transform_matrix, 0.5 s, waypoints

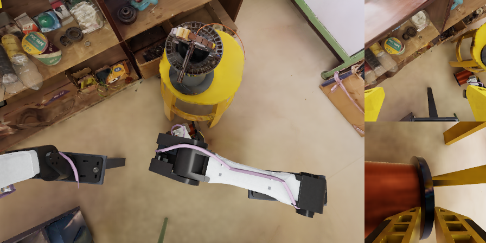R 157 -70 175, 66 -28 -70, 36 -70 62, 15. L 273 355 785, 43 0 -90, 2 -100 1, 94. Camera 57 -12 1041, 18 2 -98, 9 -100 0
right matrix: 0.662 0.363 0.656 0.157 0.660 -0.696 -0.281 -0.070 0.354 0.619 -0.701 0.175; gripper: 0.015
left matrix: 0.903 0.017 0.428 0.273 0.020 -1.000 -0.004 0.355 0.428 0.012 -0.904 0.785; gripper: 0.094

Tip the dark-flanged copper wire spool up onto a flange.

right matrix: 0.295 0.563 0.772 0.140 0.917 -0.393 -0.064 0.009 0.268 0.727 -0.632 0.199; gripper: 0.000
